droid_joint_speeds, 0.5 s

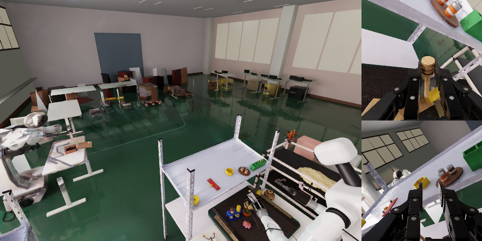R joints 25 -63 -72 70 62 -73 -86, 448 -104 363, 93 30 20, 36 -74 -56, 22. L joints -37 50 54 -81 -52 18 64, 533 82 260, 84 -50 -21, -30 -75 59, 17. Camera -117 1122 1421, 79 -45 -42, -49 -87 0

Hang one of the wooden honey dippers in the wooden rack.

[0.00, 0.00, 0.00, 0.00, 0.00, 0.00, 0.00, 0.78, 0.44, 0.54, -0.75, 0.04, 0.72, -0.11, 1.03, 1.00]
